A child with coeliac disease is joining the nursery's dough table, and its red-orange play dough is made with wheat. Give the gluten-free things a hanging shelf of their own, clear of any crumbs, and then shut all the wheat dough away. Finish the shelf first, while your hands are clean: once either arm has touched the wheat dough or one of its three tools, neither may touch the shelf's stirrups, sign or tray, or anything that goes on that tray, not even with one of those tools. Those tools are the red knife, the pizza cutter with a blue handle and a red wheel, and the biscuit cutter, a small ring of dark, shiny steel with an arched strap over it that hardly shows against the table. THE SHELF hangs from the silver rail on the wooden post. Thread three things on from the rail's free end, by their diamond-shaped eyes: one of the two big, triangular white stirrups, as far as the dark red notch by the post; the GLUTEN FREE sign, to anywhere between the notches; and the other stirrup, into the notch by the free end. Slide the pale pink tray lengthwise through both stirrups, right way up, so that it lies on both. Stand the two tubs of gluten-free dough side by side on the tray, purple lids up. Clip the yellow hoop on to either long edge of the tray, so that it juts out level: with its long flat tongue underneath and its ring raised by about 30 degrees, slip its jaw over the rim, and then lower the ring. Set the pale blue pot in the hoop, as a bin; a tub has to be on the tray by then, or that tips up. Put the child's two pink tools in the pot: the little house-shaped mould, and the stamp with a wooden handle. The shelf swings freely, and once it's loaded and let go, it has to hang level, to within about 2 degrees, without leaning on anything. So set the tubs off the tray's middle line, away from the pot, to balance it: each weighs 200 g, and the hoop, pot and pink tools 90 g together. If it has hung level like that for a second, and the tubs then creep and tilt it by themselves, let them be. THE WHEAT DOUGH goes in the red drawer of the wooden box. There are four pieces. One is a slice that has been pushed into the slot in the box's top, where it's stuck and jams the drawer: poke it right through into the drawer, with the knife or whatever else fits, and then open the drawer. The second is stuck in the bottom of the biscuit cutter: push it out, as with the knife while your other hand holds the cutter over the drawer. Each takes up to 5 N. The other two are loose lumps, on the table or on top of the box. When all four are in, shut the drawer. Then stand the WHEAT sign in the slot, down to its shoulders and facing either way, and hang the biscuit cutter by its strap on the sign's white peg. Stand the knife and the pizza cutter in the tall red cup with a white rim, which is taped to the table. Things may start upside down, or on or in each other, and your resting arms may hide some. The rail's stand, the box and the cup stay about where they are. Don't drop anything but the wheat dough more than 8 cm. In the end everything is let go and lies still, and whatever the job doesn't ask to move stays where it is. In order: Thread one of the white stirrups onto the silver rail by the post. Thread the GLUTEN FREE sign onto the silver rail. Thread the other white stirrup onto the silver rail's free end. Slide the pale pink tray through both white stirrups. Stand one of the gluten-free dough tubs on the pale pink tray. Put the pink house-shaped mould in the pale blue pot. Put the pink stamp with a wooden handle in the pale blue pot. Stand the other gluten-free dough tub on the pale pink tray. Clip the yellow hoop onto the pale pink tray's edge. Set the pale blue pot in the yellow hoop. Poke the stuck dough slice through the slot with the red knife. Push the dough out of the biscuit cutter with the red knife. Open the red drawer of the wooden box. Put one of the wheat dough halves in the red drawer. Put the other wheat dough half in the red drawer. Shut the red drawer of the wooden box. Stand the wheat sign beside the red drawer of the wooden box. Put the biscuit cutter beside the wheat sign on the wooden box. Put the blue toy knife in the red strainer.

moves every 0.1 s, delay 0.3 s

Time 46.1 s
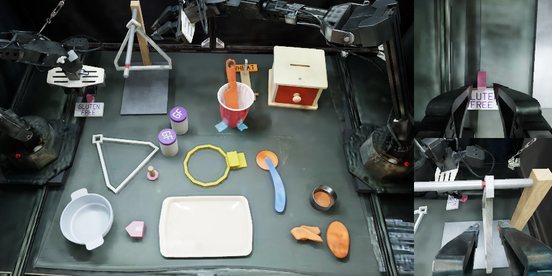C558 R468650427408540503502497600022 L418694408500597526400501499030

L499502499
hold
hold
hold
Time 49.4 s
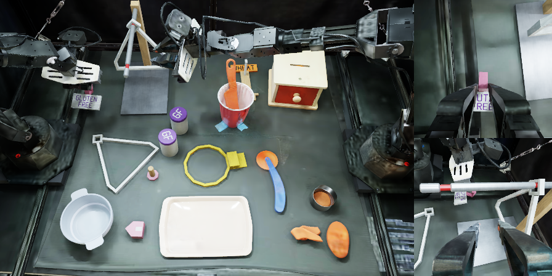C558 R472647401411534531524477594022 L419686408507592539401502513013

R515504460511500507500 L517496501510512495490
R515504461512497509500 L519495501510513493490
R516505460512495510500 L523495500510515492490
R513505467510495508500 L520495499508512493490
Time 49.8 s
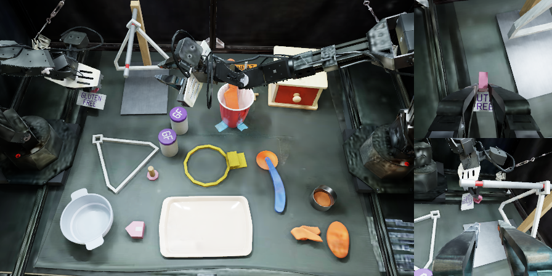C558 R476646384409519536529466590022 L424685409519585550404506528013

R510505473508494506500 L523494497508513492490
R510506478506495505500 L528493495509516490490
R507506485504496503500 L533492493510519489490
R504506490502497501500 L533492490509520489490
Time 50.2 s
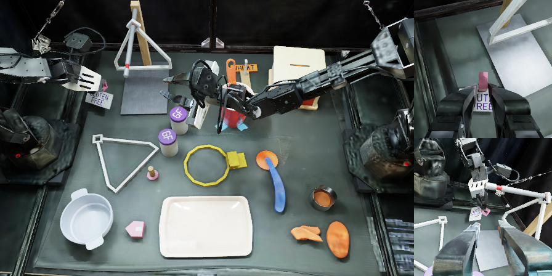C558 R480646375406505533529460587022 L430684409534577554410511542013

R503508493 L532491486508521489490
R503508495 L531491484507520489490
R503508496 L528490483507519489490
R502508496 L525489481507519489490
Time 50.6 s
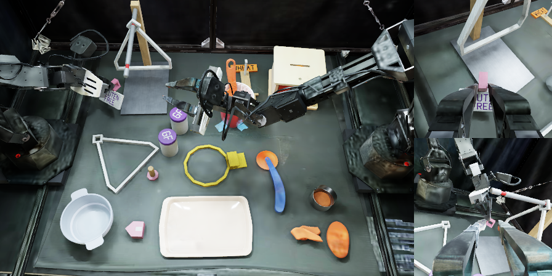C558 R481645373405502531528459587022 L440681406554566552423516561013

R502506496 L523487479506518488490
R501505497 L521486477506519489490
R500503498 L518484475506520489490
R500502499 L516482473506520489490
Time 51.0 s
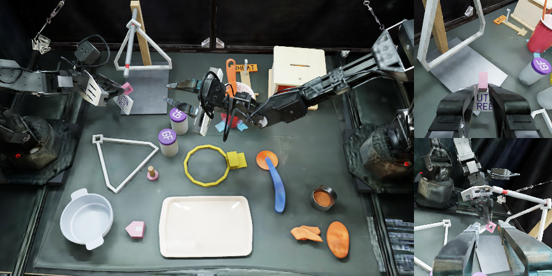C558 R481646372405502531527458587022 L448678399574554541442519579013

R500502500 L513477473507518488490
R500502500 L511473474508517487490
R500502500 L509468475508516485490
R500502500 L507464477508515484490
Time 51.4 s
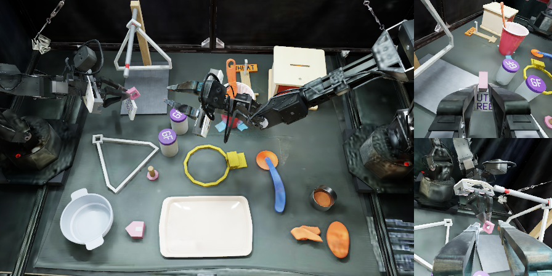C558 R482647372405502530527458587022 L454672391588540526465517592013

L504462480509512485490
L502465483509510486490
L501471487507508488490
L500475491505505490490
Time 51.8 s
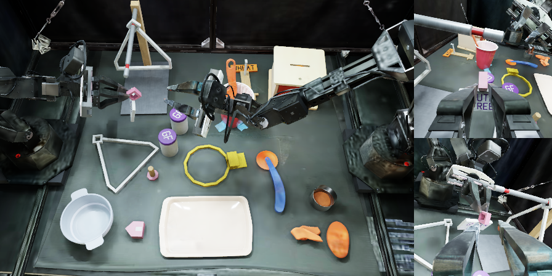C558 R482647372405502530527458587022 L456661383597522513485511598013

L499479494505503492490
L499482495504503493490
L500484497503502494490
L500486498502502495490
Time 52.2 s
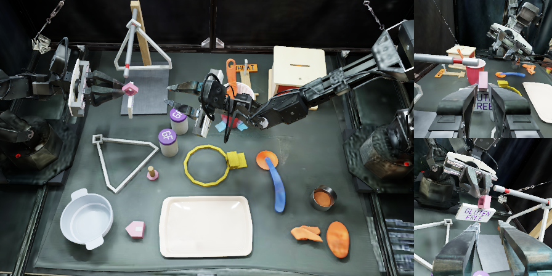C558 R482647371405502530527458587022 L456652378600508506494504600013

L500487498503502495490
L500488500502501496490
L501488500502500496490
L501487500502500496490
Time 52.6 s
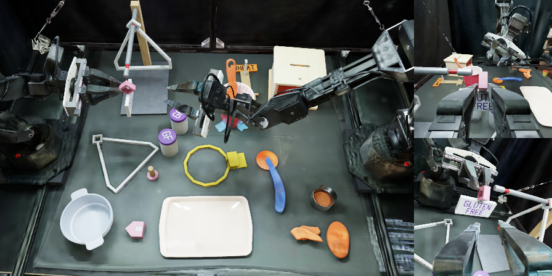C558 R482647371405502530527458587022 L455649377600504503497501600013

L501488499502501496490
L501490500501501497490
L501492501
L501492502
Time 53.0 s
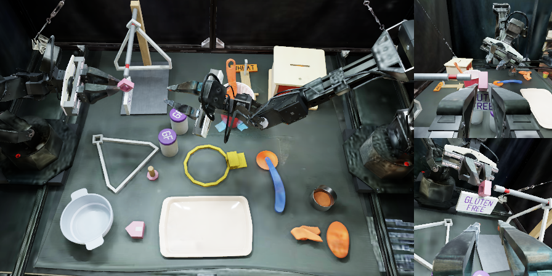C558 R482647371405502530527458587022 L455647376600501503497499600013

L501493503
L502493503
L501494503
L501497501
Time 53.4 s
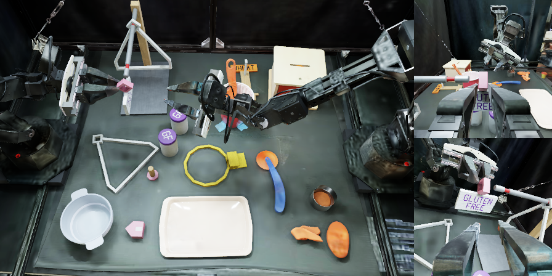C558 R482647371405503530527458587022 L455646376600500502498498600013

L501498501
hold
hold
hold
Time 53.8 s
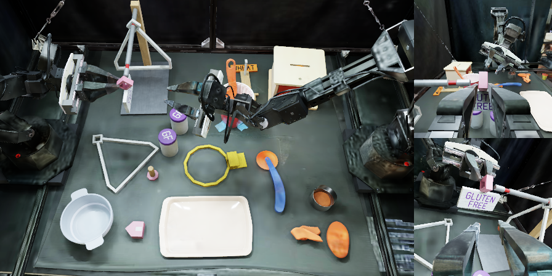C558 R482647371405503530527458587022 L455645377600499503497498600013

hold
L500501501499500499490
L500502502
L499502504498501498490
L498502505
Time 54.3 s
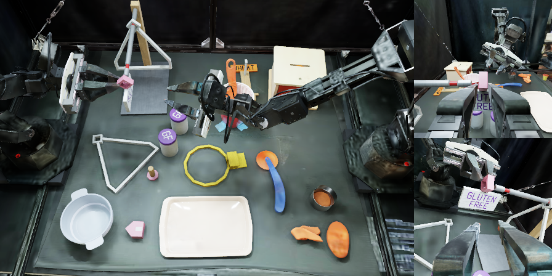C558 R481647371405503530527458587022 L455645377600499503497499600013

L498502504
L499502501
hold
hold
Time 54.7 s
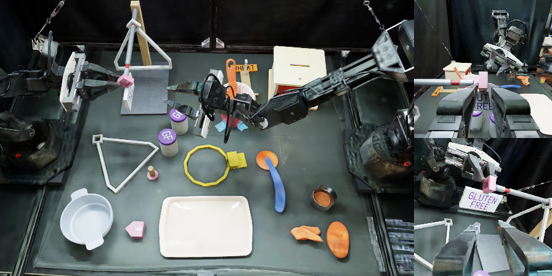C558 R481647371405503530527458587022 L455645378600497502498501600013

hold
hold
hold
hold
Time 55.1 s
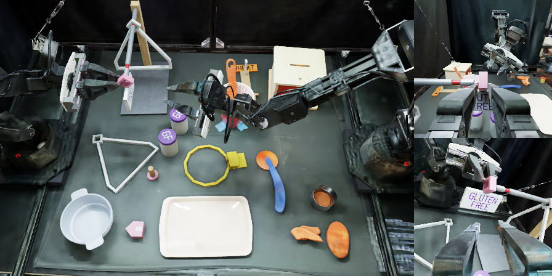C558 R481647371405503530527458587022 L455645378600497502498501600013

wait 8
L499500501499500500490
hold
hold
L500500501499499500490
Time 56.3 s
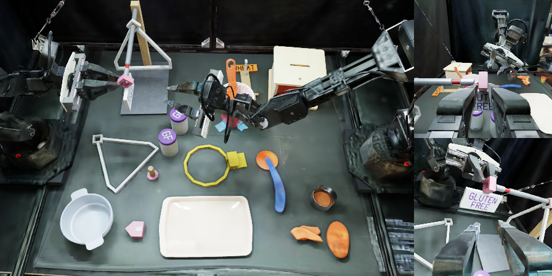C558 R481647371405503530527458587022 L455645378600497502498500600013

L500500504
L500500506
L500499508
L500498510
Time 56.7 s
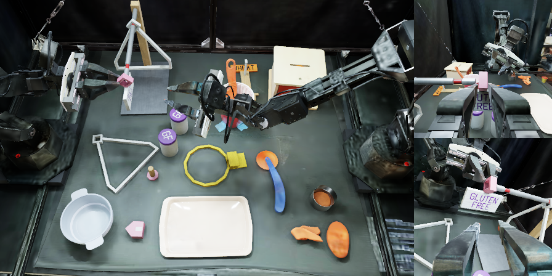C558 R481647371405503530527458587022 L455645379600497503497501600013

L500497508
L500496508
L500496510
L500496510
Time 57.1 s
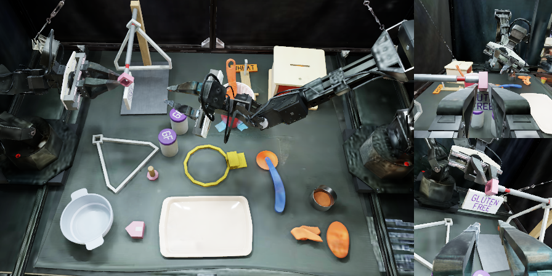C558 R481647371405503530527458587022 L455646380600497502498503600013

L500496509
L500497509502498500490
L499497509502497500490
L499497509502497500490
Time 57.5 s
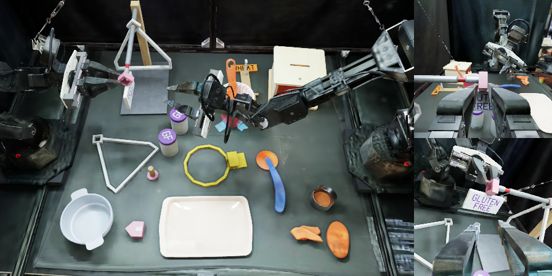C558 R481647371405503530527458587022 L455646381600497500500503600013

L499497508501497500490
L499497508501497499490
L499498507
hold
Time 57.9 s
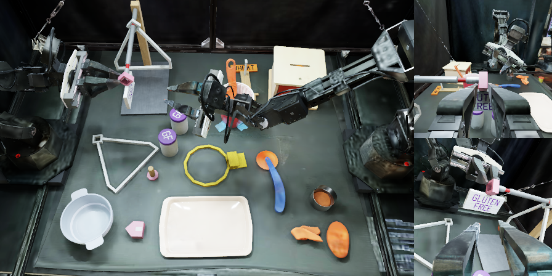C558 R481647371405503530527458587022 L455645382600497502498502600013

L501500496
L501500495
L501500496
L501500496
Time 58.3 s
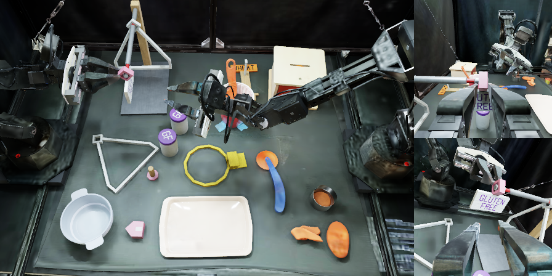C558 R481647371405503530527458587022 L455645384600497504496502600013

L501500497
L501500498
hold
hold
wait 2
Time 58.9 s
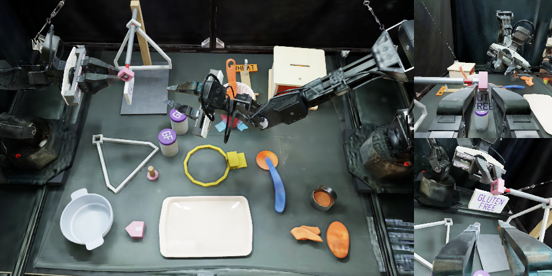C558 R482647371405503530527458587022 L455645383600497503497502600013

L500500502
L500500504
L500500508
L499499512
L499499515501500501490
L499499515
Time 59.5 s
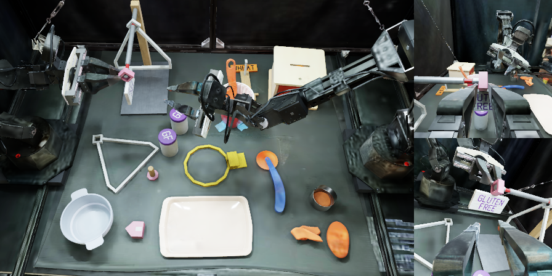C558 R482647371405503530527458587022 L455645384600497502498502600013

L499499510
L499499509
L499499509
L499499510
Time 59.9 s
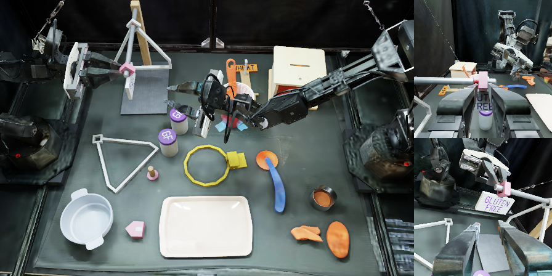C558 R482647371405503530527458587022 L455645388600497502498502600013

L499499507
L499499508
L498499511
L498499512
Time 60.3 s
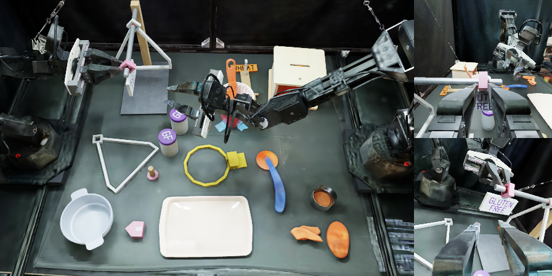C558 R482647371405503530527458587022 L455645390600497501499502600013

L498500507
L499499504
L499499503
L499499502
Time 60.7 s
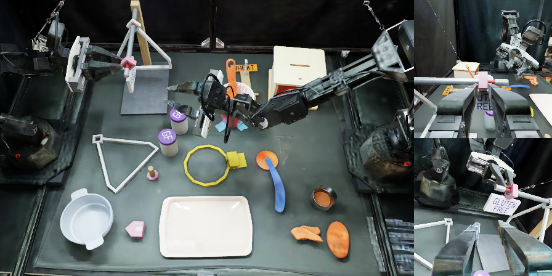C558 R482647371405503530527458587022 L455645393600497502498502600013

L499499501
L499499501
L499499501
hold
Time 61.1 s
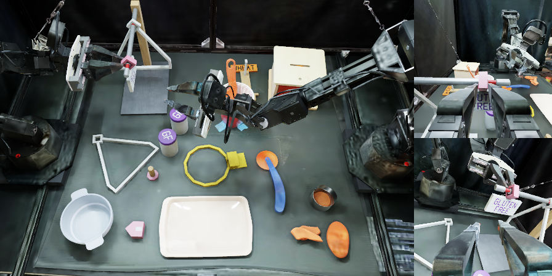C558 R482647371405503530527458587022 L455645393600498502498502600013

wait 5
L500500503501499500490
L500500505
L501499512501499499490
L501499517
L501500514
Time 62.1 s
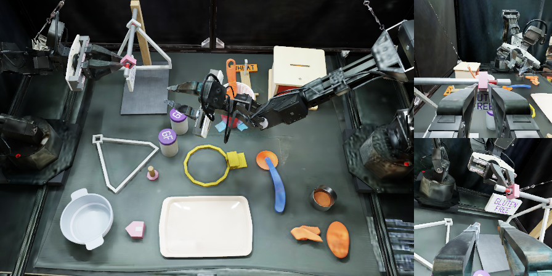C558 R482647371405503530526458587022 L455645394600497503497500600013

L500499512
L500499512
L500499512
L500499510
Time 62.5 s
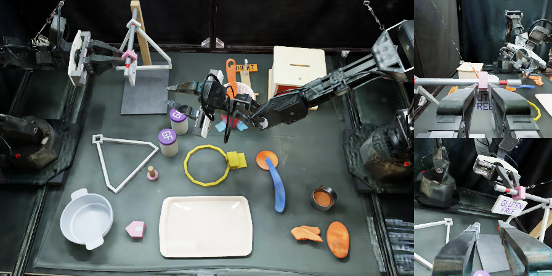C558 R482647371405503530526458587022 L455645399600497503497500600013

L500499507
L500499507
L500499508
L500499506
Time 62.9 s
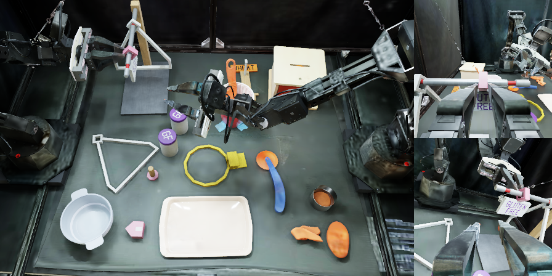C558 R482647371405503530526458587022 L455645402600497503497501600013

L500499504
L500500502
hold
hold
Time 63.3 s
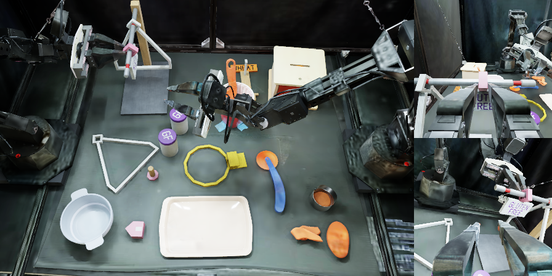C558 R482647371405503530526458587022 L455645404600497503497501600013

hold
hold
hold
hold
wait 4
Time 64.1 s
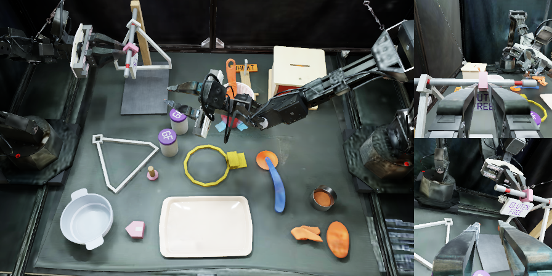C558 R482647371405503530526458587022 L455645404600497503497500600013

hold
L500500500500500500517
L500500499500500500517
L500500500500500500512
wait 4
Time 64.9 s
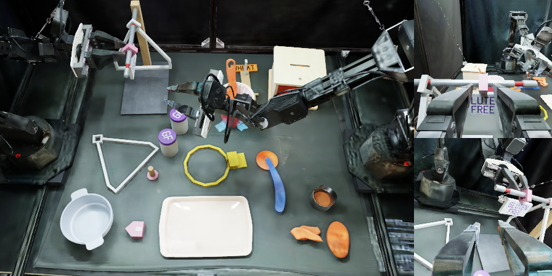C558 R482647371405503530526458587022 L455645404600496504496500600028

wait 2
L497501499
L493501499
L485501499
L479501499
L478506497501498501500
L481510495502498503500
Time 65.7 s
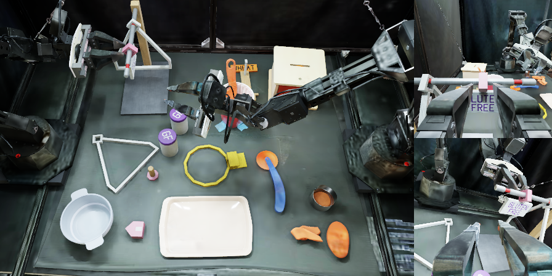C558 R482647371405503530526458587022 L453645404600497503497499600028

L492521491506496507500
L501530490509494511500
L509537488511494514500
L513538487511495516500
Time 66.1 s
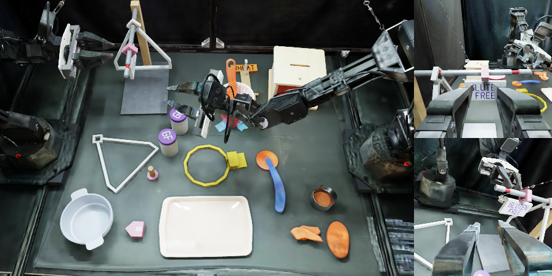C558 R482647371405503530526458587022 L446648404600500507493494600028

L515538485512497516500
L514537484512497517500
L513534482511499517500
L512533481511500517500
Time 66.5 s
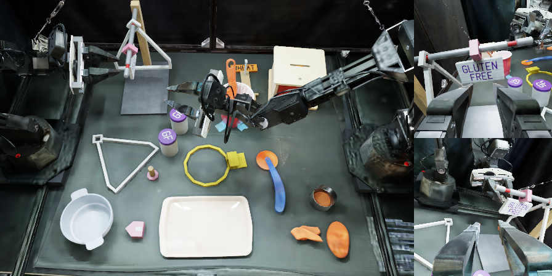C558 R482647371405503530526458587022 L450660402597517515490475596028

L509530480512501517500
L508528479511502517500
L505525478510503517500
L502524476509504518500
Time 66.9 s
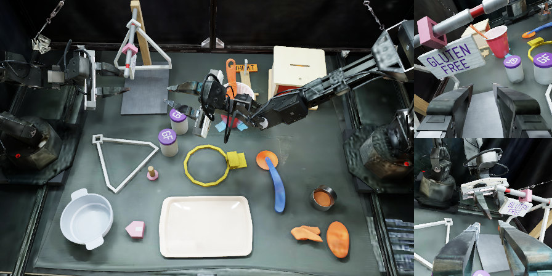C558 R482647371405503530526458587022 L455671396592534520497456590028

L499522475509505519500
L497521475508505519500
L495518475507506519500
L494515474505507519500
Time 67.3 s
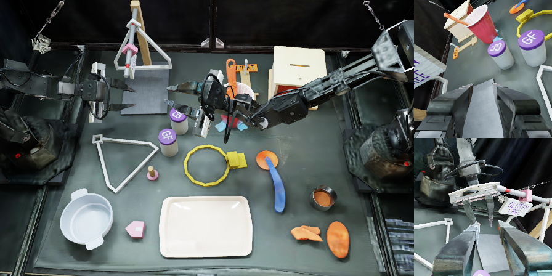C558 R482647371405503530526458587022 L456678389584550521513444582028

L492511475504507519500
L491509475504508519500
L489508475505510520500
L489506475504511520500
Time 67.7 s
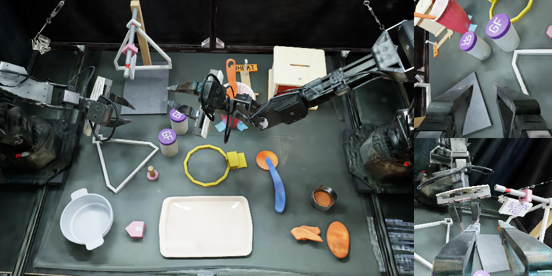C558 R482647371405503530526458587022 L454684380571568518535444575028

L486506476502511520500
L485506476501511519500
L484506476500511519500
L484505476500511520500
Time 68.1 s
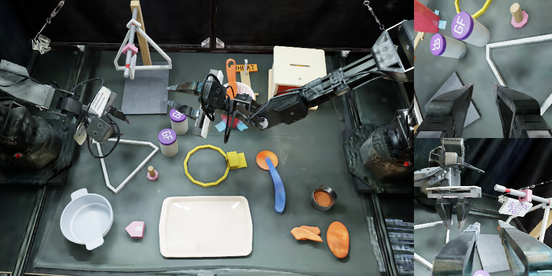C558 R482647371405503530526458587022 L449686372555583514558451565028

L483505477500511520500
L483505478499512520500
L489503486499508513500
L491502487499506511500
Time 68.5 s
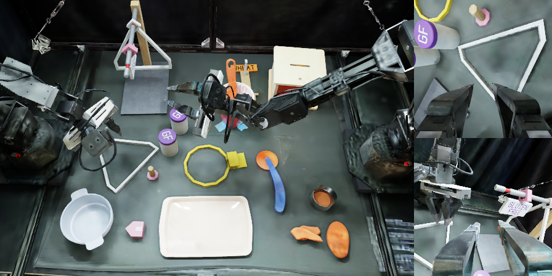C558 R482647371405503530526458587022 L443687364535593507576467556028

L490503487499507512500
L490503486499508512500
L494502492499505507500
L495501493499504506500
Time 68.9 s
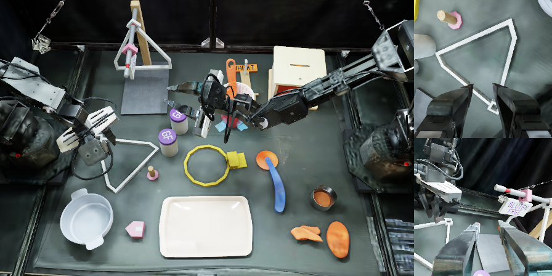C558 R482647371405503530526458587022 L439688358518598503587483547028

L494502494499504506500
L494502493499505507500
L494502493499505507500
L495502493499504506500
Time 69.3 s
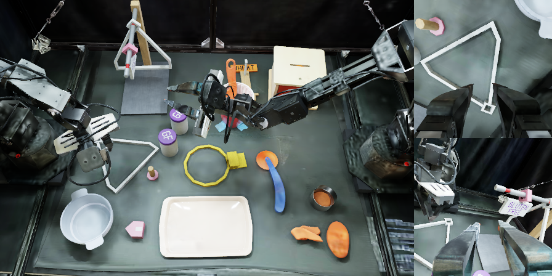C558 R482647371405503530526458587022 L437689356511599501590490543028

L495501494500504505500
L495502495500503505500
L497501496500502504500
L499500498
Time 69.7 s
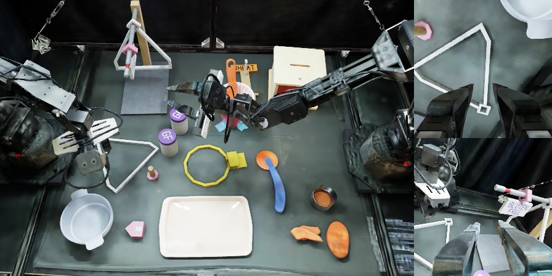C558 R482647371405503530526458587022 L435690354504600499592497539028

hold
hold
hold
hold
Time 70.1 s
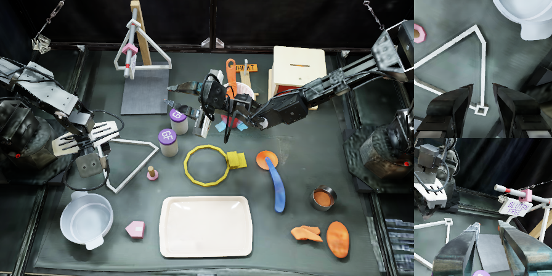C558 R482647371405503530526458587022 L435690353501600498593500538028

L499505500
L500511500
L500517501
L497520501
L495520502
L495517502
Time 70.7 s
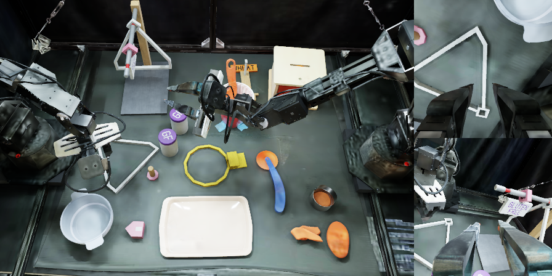C558 R482647371405503530526458587022 L436692353501600498593500537028

L495515501
L495512502500501501500
L494511502
L495511502
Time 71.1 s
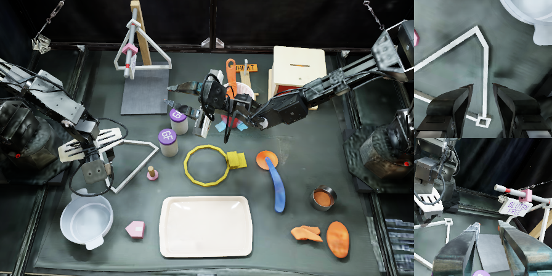C558 R482647371405503530526458587022 L436698353501600498593500537028

L494509502
L495508502
L494508502
L495506502
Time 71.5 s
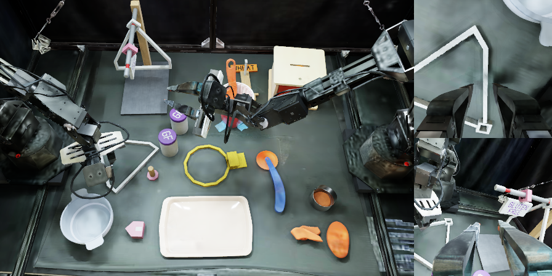C558 R482647371405503530526458587022 L436700353501600498593500536028

L495504502
L494503503
L494503503
L494503503
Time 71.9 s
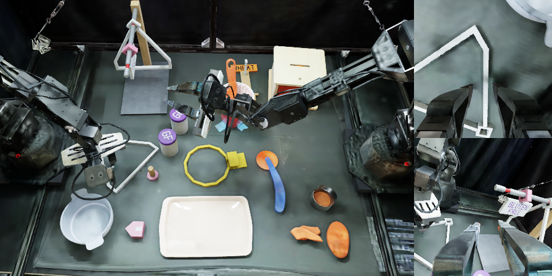C558 R482647371405503530526458587022 L436702353501600498593500536028

L496501502
L497501502
L498501502
L498501501
